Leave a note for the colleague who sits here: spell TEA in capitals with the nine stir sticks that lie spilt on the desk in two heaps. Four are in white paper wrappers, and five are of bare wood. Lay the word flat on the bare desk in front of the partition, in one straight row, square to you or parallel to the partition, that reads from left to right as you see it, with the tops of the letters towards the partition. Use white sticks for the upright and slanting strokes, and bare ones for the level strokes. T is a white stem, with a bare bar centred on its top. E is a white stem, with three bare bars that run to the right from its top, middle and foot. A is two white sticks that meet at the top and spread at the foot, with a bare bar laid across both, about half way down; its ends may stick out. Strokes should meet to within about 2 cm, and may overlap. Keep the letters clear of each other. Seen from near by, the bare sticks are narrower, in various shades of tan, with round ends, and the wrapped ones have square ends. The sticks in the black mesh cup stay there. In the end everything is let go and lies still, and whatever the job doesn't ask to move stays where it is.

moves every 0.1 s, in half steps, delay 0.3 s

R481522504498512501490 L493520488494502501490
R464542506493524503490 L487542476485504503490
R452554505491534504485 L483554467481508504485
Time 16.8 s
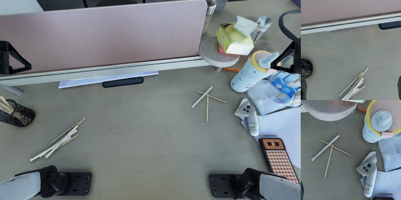C563 R588562309499588547600500501098 L410564308499589545600501500098

R454550504495544503490 L478552464483508504490
R458546503498550501485 L478550462485510505485
R460546503498554501489 L479548460486510505490
R462544505500556500485 L478544462486512505485
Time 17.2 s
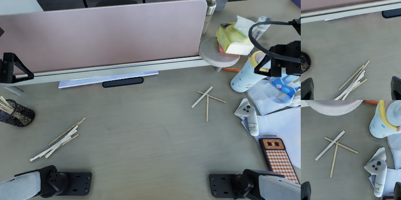C563 R579572311501591541600502494079 L408573304500594534600500498079

R463550510500556500490 L476544463486512507490
R462558512500556500485 L475546465486512507485
R462560512499556498489 L475548465486512507489
R460558511500554498485 L473546467488512507485
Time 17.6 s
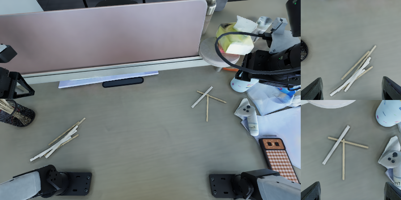C563 R570581311509593537597502474060 L406583298502598522600499494059

R459556515503554497490 L473546467488512506490
R477534511505542497495 L481526477493510504495
R479532510507540497489 L482524479495508505490
R479528511507536497489 L482526481495508505490
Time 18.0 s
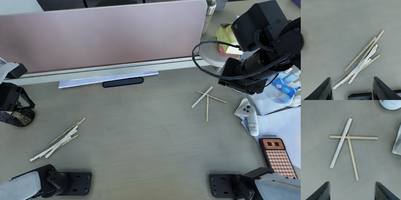C563 R561592312517594530589499454040 L402593292502599511599499490040

R475534511505534495495 L482530479493508504495
R486524509505526495500 L486516489495506505500
R488516509507522497490 L486514491497506503489
R489512510507520497490 L485514492497504503489
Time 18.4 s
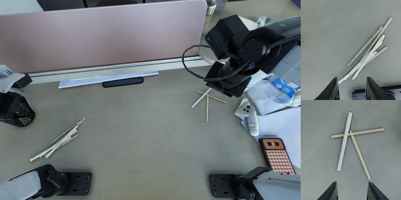C563 R556598313522594527580498440030 L401599288502600505599499486030

R488516509505518495495 L486516491495504503495
R488514509505516495500 L487514493
R489508512507514497500 L487514495498502501500
R489504512509514498500 L489514493496502501500
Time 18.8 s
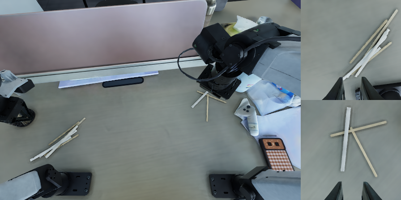C563 R554602313525594524575497434021 L400601286501600502599499484020

R489504514509514498500 L489514495
R489504514507512497500 L489514495498502501500
R491500512507510497500 L490510498
R495494513509506498500 L492504498
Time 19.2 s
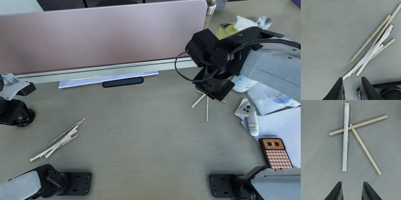C563 R552604313527593523571497430021 L399603285501600499599499483020

R495488513509504498500 L492502500
R497488514509504498500 L492502500
R497488514509502498500 L494502501
R497488514509502498500 L493502503
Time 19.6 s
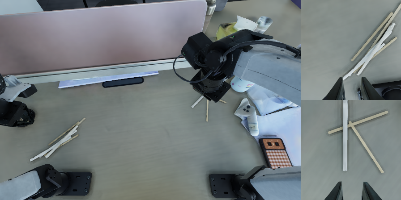C563 R551606313528593522569496428021 L398604285501600498598499483020

R497488514507502497500 L496500501
R497490512 L496500501
R498494508
hold
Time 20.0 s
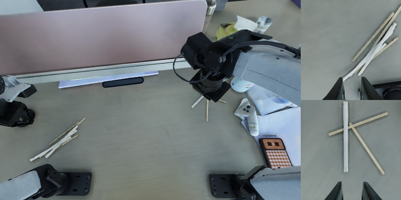C563 R551605314529593523568497427021 L398604285501600499598499483020

hold
hold
hold
hold
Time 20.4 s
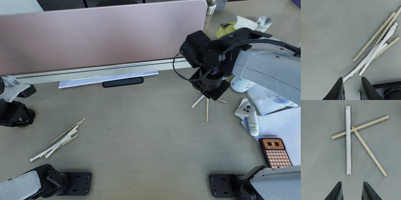C563 R551604315530592525568498427021 L398605285501600499598499483020

R496514499492498508500 L502514490500516500500
R494528499483498519500 L502528482500530500500
R492542498476498525500 L507538471498542500500
R492548498472496530500 L507536469502550500500
R488554497470496532500 L507534469503552503500
R485558492469494534500 L507536469503554503500
R486564491469494534500 L507540469502554500495
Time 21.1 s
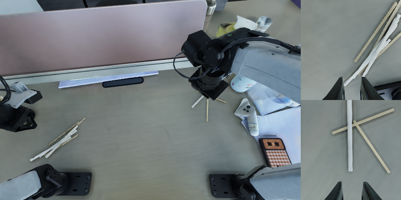C563 R550609315523596517567497426021 L398612282501600497594498467020

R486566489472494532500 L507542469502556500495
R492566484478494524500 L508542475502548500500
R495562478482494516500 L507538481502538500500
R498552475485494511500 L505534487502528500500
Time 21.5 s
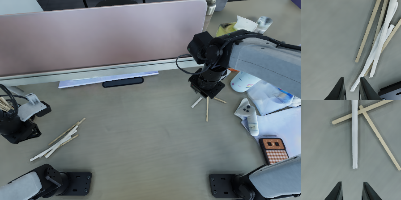C563 R549617317509599507567499426021 L398620276500600497583498444015

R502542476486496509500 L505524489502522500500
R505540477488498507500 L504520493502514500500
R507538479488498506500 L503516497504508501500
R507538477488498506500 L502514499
